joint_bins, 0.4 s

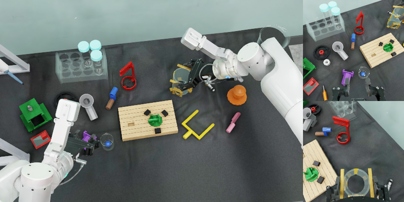R joints 71 23 -82 -42 47 22 46, 637 -87 107, 34 61 -72, 87 -49 -1, 66. L joints -54 77 70 -125 -99 31 30, 446 205 171, 66 -27 -70, -38 -93 0, 34. Camera 86 69 1083, 44 -5 -90, -11 -99 0

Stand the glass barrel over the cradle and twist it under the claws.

120 157 152 36 155 190 57 93 128 128 128 128 128 128 128 122
